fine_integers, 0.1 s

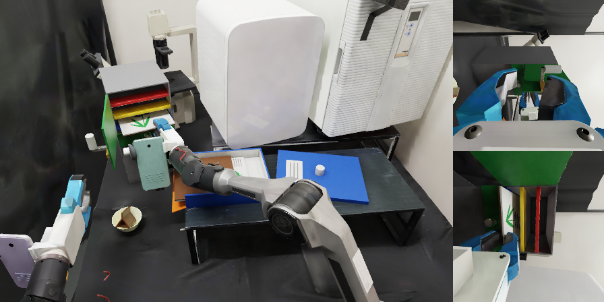R 601 144 226, 90 43 -6, 5 2 100, 7. L 360 301 222, 100 8 0, 0 0 100, 40. Camera -219 32 744, 79 -9 -61, -12 -99 -1
60146,14365,22603,10043,15777,14896,657,35955,30137,22230,11672,12651,12635,4007

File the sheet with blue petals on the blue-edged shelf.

60149,14356,22343,10043,15777,14896,2356,35955,30136,22227,11677,12658,12646,3990
